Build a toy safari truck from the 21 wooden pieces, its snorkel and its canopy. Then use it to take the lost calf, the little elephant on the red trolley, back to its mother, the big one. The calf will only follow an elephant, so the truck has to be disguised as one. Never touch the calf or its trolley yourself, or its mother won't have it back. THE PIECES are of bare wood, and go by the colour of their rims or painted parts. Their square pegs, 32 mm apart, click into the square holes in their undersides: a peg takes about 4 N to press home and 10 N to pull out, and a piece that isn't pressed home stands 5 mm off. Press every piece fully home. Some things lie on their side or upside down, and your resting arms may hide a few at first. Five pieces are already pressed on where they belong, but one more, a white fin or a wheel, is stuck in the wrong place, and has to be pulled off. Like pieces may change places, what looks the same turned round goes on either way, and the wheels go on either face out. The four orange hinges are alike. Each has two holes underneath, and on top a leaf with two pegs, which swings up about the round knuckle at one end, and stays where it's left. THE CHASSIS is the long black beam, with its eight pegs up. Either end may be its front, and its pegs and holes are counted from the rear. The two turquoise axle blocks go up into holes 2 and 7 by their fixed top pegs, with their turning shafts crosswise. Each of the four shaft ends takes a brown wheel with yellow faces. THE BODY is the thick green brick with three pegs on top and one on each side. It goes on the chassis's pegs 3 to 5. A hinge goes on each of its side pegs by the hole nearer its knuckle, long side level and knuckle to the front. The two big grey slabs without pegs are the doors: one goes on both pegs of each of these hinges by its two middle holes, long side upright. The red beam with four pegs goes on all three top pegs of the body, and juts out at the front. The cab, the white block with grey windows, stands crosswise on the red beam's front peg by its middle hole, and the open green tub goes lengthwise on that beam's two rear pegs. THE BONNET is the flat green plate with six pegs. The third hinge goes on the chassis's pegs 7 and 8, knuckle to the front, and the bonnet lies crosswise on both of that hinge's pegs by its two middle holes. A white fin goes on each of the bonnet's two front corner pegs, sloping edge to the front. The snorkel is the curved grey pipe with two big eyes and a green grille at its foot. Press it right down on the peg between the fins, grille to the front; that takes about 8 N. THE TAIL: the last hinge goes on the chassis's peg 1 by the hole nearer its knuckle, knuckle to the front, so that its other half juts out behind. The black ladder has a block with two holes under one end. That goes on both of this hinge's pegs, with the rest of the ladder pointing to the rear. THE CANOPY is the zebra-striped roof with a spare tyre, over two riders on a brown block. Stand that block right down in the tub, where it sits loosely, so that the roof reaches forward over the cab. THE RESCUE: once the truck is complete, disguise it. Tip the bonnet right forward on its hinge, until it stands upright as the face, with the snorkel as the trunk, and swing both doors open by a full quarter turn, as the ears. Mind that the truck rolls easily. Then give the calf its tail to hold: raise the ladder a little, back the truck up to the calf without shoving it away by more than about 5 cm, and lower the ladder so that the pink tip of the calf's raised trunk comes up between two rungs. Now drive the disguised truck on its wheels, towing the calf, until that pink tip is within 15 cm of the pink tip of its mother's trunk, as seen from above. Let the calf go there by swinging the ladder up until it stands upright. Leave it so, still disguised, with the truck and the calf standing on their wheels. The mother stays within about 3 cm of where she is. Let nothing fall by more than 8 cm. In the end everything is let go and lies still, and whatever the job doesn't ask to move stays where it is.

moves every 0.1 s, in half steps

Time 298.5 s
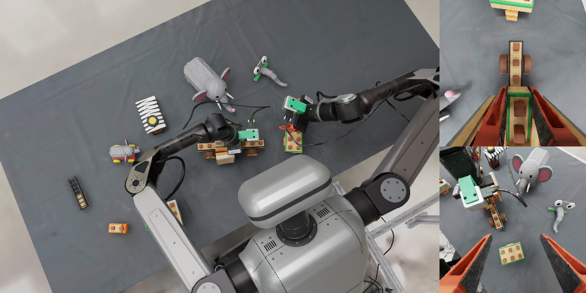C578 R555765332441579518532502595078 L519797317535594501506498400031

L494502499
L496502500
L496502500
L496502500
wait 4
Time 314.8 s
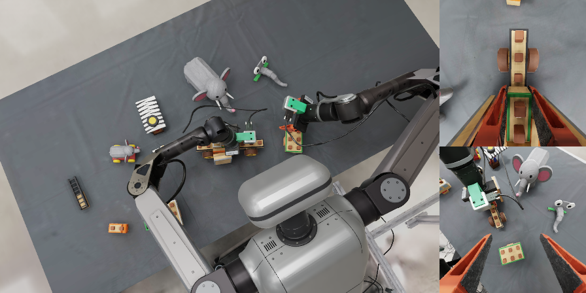C578 R555765332441579518532502595078 L517804317532595502506500400031

R503504499492510498500 L503508499500500500515
R505508498484520496500 L501508498500500500515
R507512499482522495506 L499496497500500500511
R508512498485520494506 L497484494
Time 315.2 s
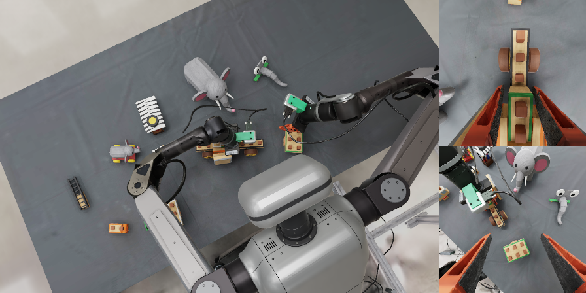C578 R556767332446582517544510589081 L517803318532595503506501400044

R510514498485520494500 L493478496
R509512496487514495500 L491476495
R508512498488512496500 L490478493
R508512498491512495500 L490476493
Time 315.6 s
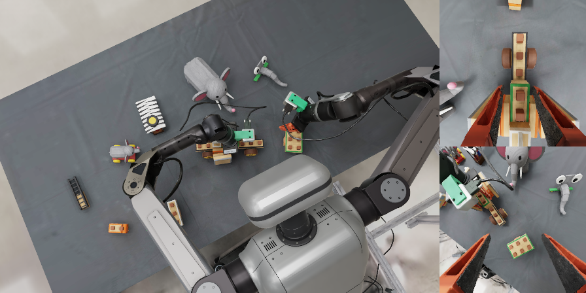C578 R557768332450585516553516583083 L515797318531595504506502400044

R508514498491512495500 L489476494
R507514495489510494500 L491476495
R506512497493506496500 L496488495
R504510497495506497500 L494488490500502500500
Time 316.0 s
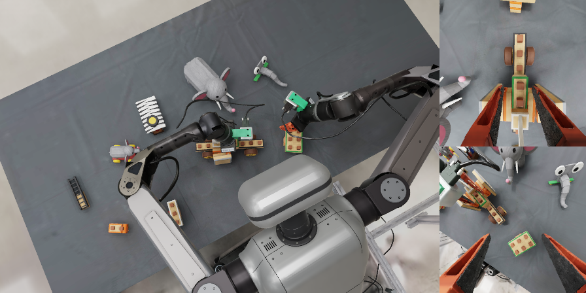C578 R559770331453587515559518579083 L513793318531595504506502400044

R506510497493508496500 L493484487502504501500
R507512495491508495500 L489478487504504502500
R507512495491510495500 L486478488504504502500
R506512497491510495500 L487478486504504502500
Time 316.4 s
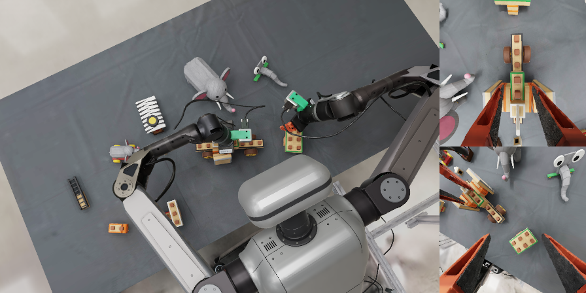C578 R560771331456589514564521574083 L511788316530595506503506400044

R506512497493508496500 L486478488505504503500
R506514497493508496500 L486478488505504503500
R505510496495504497500 L491490491
R506510497495504497500 L489494487
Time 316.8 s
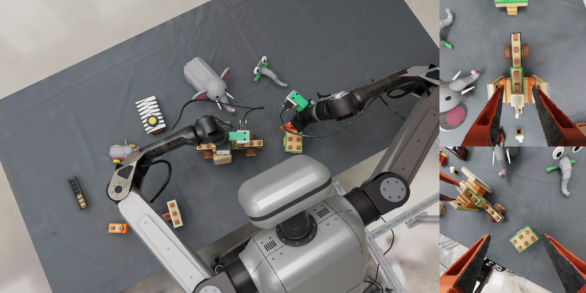C578 R560773331458590512567522571083 L509783315528596509500509400044

R506510497493508496500 L485494481499502502500
R507512495491510495500 L478490477
R506512497493508496500 L477488479501502503500
R506514497493508496500 L477490479
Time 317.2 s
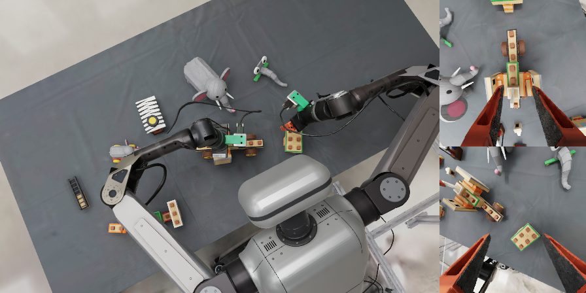C578 R561774331460591511572524566083 L505780312527596510499510401044

R509514496491508495500 L478490477501502503500
R507514495492508494500 L478490477501502503500
R506510497496506495500 L484492483
R506510494495506497500 L483496482
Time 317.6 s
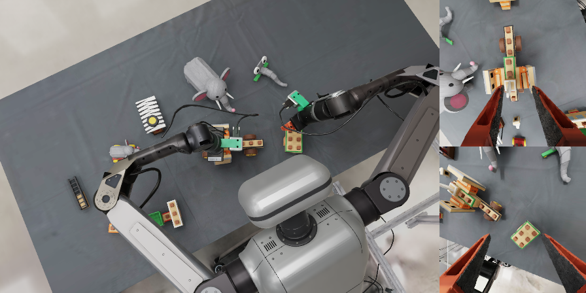C578 R562776330463592510575524561083 L502778309526596511498512401044

R507512495493508496500 L481498476
R509514496491510495500 L476500473499500502500
R507514495492510494500 L475498475
R507514495492510494500 L476498473
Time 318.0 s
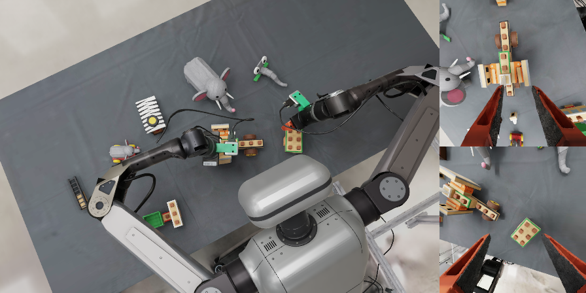C578 R564777330466594508580524555083 L498776305525596511497512401044

R506514494491508495500 L475498475499498502500
R507512495493506496500 L480500478
R507514495492508494500 L482502479
R509516496490512493500 L479504475498496499500
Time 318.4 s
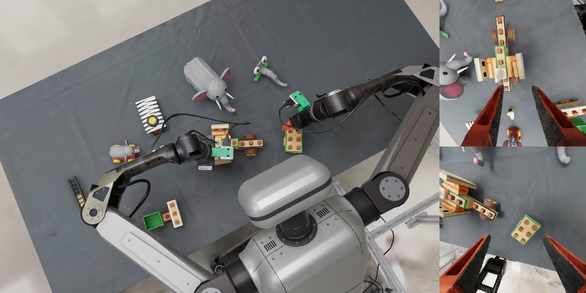C578 R564779330469595506583524550083 L495776303524596512497513401044

R507518495490512493500 L477506472496496500500
R508518493490512493500 L476506473496496500500
R508518493490510493500 L477506474496496500500
R507514495493506496500 L484506480
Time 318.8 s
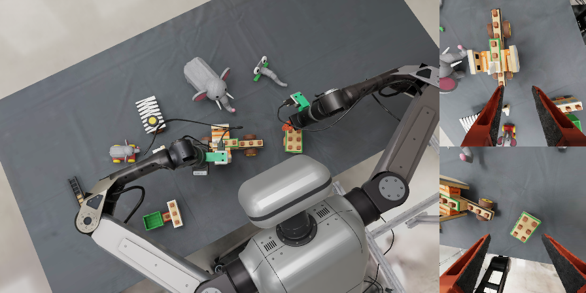C578 R566782329473596502588523542083 L490776298523597511500511401044

R508516493492510494500 L485514481494494499500
R511520492489516492500 L485520478492494498500
R511522492488516489500 L482524474490492497500
R510520494490514490500 L485522476490494497500
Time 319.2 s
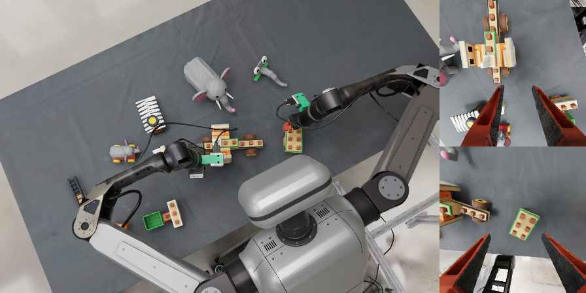C578 R567785328478598499593521531083 L487778295524597508504508400044

R509524491490516490500 L492514485495496497500
R512528491486520488500 L498508490
R513528489486518488500 L499506493
R509528491488516489500 L501506494
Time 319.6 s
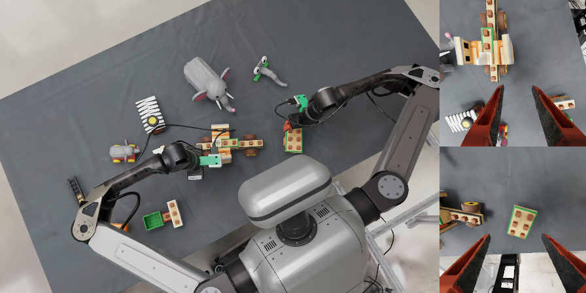C578 R569789328485599494597516517083 L486778294524597508506507400044

R507526490489514487500 L503506495
R507526490489514487500 L503506495
R506522489490512490500 L503506495
R505520491491512491500 L503506495
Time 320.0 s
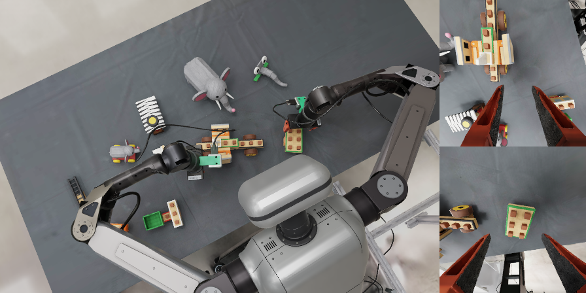C578 R570792327490599489599510508083 L486778294524597508506507400044

R505518491493510492500 L503506495
R502518492492508494500 L503506495
R504518493492508494500 L501504498
R504516493493508492500
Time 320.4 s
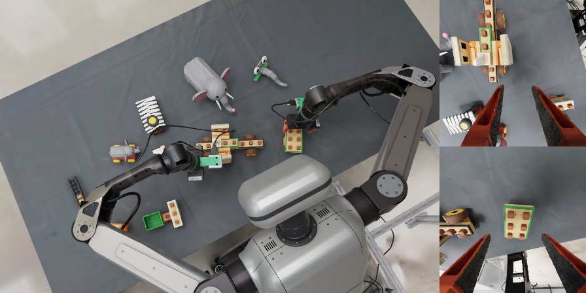C578 R571795326494599486600506500083 L486779294524597507505506400044

R504514493495508493500
R501512494494506494500
R504512493496504495500
R503512495
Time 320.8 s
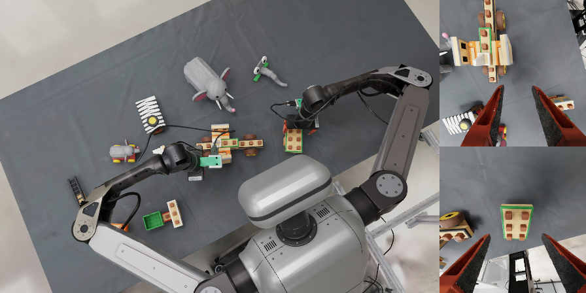C578 R571797326497599483600502496083 L486779294524597507505506400044

R503512495
R502510496
R502510496
R502510496
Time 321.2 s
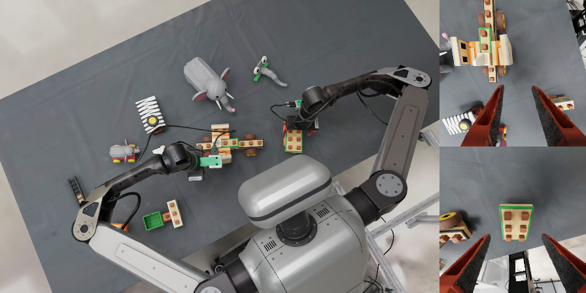C578 R571798325497598483600502496083 L486779294524597507505506400044

R500510496
R500508496
R500508496
R502508496
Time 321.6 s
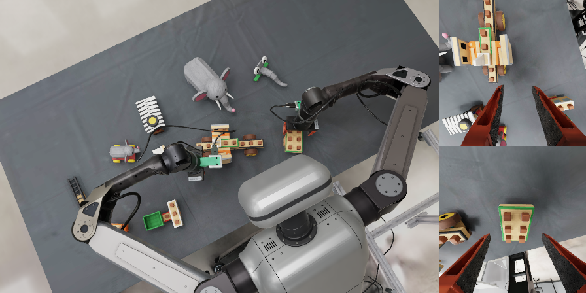C578 R571799325498599483600502497083 L486779294524597507505506400044

R502508496
R501510498
R501510498
R502510496
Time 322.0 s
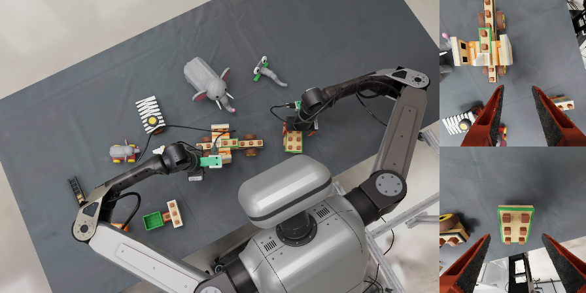C578 R571800325498599483600501496083 L486779294524597507505506400044

R500506496
R500504496
hold
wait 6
R499512497
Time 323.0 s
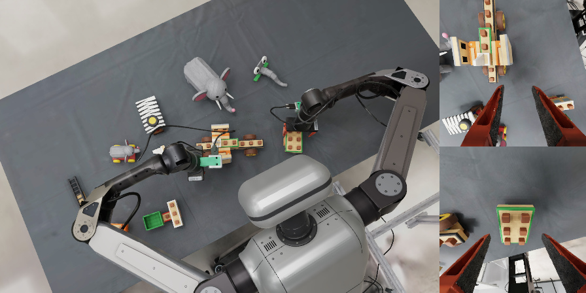C578 R571801325498598483600501496083 L486779294524597507505506400044

R498524495500502500500
R498530490
R500522491
R500522491501502498500
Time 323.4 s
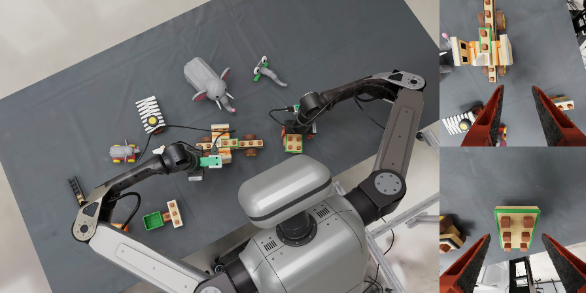C578 R571805323498598483600502496083 L486779294524597507505506400044

R499526493
R501530489
R502522492
R501520494
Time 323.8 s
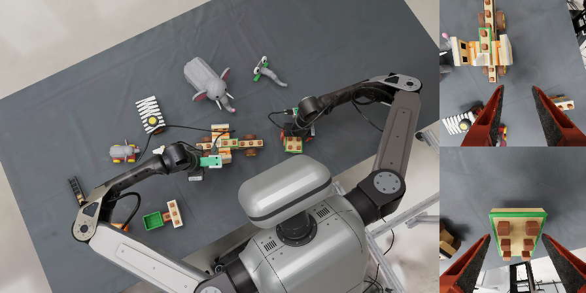C578 R571810322498599484600501495083 L486779294524597507505506400044

R499524497
R502518496498500499468
R502508496498500499468
R500502500500500500480
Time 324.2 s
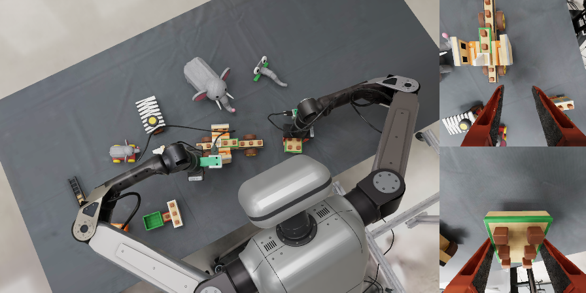C578 R571813322498599484600501494063 L486779294524597507505506400044

R500500500500500500489
R500500500500500500489
R500500500500500500489
R500488500
R500476500
R501468503
R500474504
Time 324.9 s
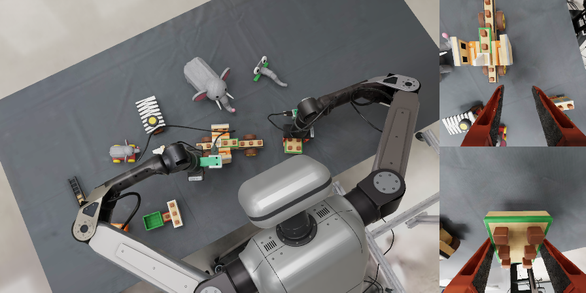C578 R570810321498598482600501494063 L486779294524597507505506400044

R499474506
R498470504502498501490
R495462504504496502490
R496462507505496503490
